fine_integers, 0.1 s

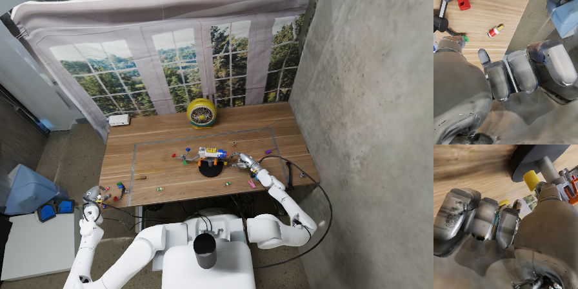R 530 -164 98, 14 82 -56, -98 17 1, 33, tips -38 -144 238, -37 -188 239, -11 -149 138, 8 -150 135, 27 -154 126. L 363 601 114, 27 -13 -96, 61 79 6, 25, tips -53 150 232, -51 182 232, -27 152 133, -6 155 129, 17 164 122. Camera -182 -35 1406, 55 -3 -84, -7 -100 -1
52999,-16419,9805,-14618,17492,7879,3277,-3803,-14435,23839,-3662,-18759,23917,-1111,-14871,13801,841,-14973,13523,2750,-15443,12615,36269,60089,11407,9346,26866,-479,2498,-5271,14957,23219,-5093,18212,23196,-2651,15177,13316,-568,15514,12900,1671,16369,12190

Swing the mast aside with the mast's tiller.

52997,-16418,9806,-14627,17487,7884,3168,-3808,-14428,23841,-3664,-18767,23919,-1111,-14871,13801,845,-14966,13531,2750,-15443,12614,34030,62688,9524,9042,27337,-63,2790,-5271,14958,23219,-5085,18192,23190,-2651,15177,13316,-570,15517,12896,1671,16369,12190
